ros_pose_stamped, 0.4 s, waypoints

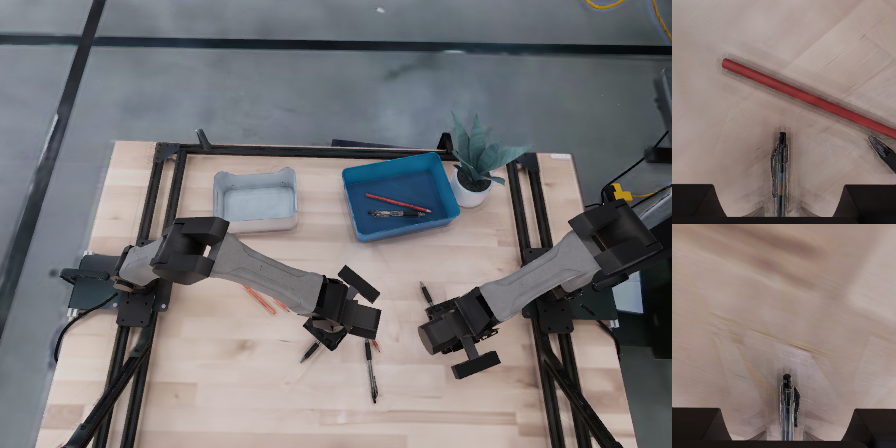R -45 -202 13, 13 3 -99, -35 94 -2, 32. L -116 53 16, 12 -8 -99, -64 -77 -1, 31. Camera -309 47 1031, 42 -2 -91, 1 -100 3
right_pose: {position: {x: -0.0452, y: -0.2021, z: 0.0131}, orientation: {x: -0.178, y: 0.982, z: 0.004, w: 0.068}}
right_gripper: {position: 0.0321}
left_pose: {position: {x: -0.1164, y: 0.0535, z: 0.0158}, orientation: {x: 0.938, y: -0.339, z: 0.069, w: 0.019}}
left_gripper: {position: 0.0309}

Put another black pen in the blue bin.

right_pose: {position: {x: -0.0438, y: -0.2050, z: 0.0071}, orientation: {x: -0.183, y: 0.980, z: -0.014, w: 0.072}}
right_gripper: {position: 0.0000}
left_pose: {position: {x: -0.1172, y: 0.0588, z: 0.0012}, orientation: {x: 0.938, y: -0.340, z: 0.064, w: 0.004}}
left_gripper: {position: 0.0000}
